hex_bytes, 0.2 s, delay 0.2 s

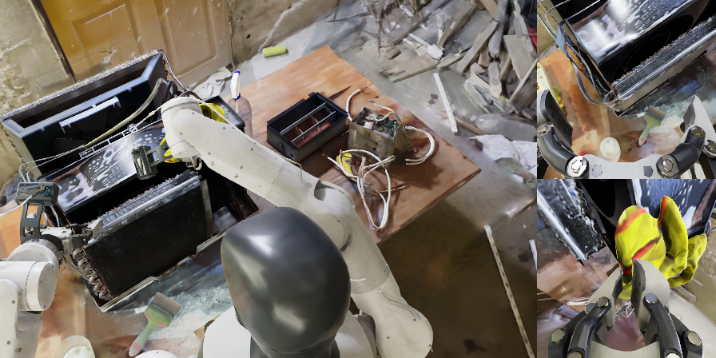R -198 948 735, -17 88 44, -30 -47 83, 8. L -410 900 520, -2 57 82, 100 1 2, 126. Camera 1341, 0 82 57, 100 1 0

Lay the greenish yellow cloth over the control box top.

8027E58408247E47F8FFF800800800800800800000
